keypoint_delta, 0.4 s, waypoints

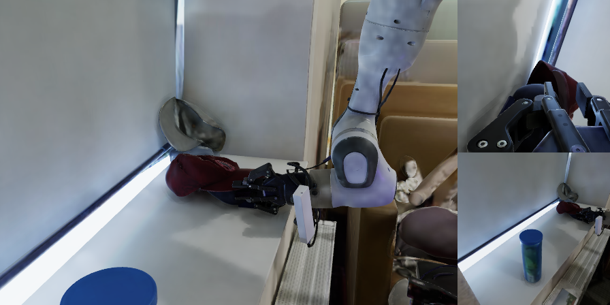R 26 361 847, -95 15 28, -21 -96 -21, 28. Camera 420, 0 30 95, 100 0 0

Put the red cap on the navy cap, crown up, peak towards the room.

R500496500497485498503509503
